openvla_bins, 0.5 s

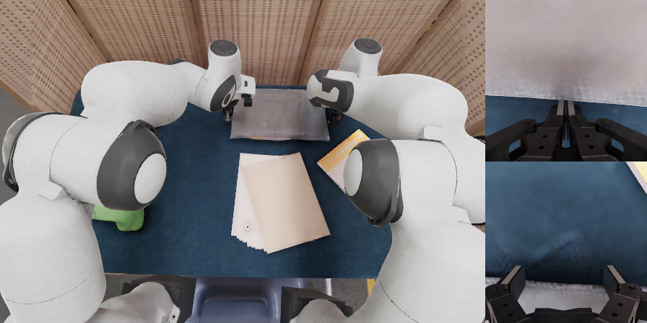R 318 -175 956, 1 36 93, 0 93 -36, 74. L -50 -166 949, -1 36 93, 0 93 -36, 2. Camera 858, -1 -36 -93

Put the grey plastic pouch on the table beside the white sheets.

137 130 123 128 128 128 223 119 123 125 128 128 128 0
